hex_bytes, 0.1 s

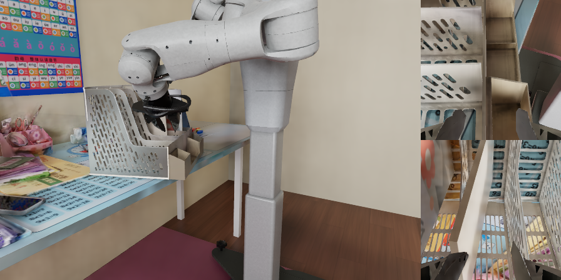R -137 17 1015, -52 85 3, -13 -5 -99, 33. L -121 151 807, 11 73 68, 99 -1 -16, 36. Camera 306, 0 22 97, 100 0 0

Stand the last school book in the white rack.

7D48097D37F37FB8169858047FA7DF8008008008DD
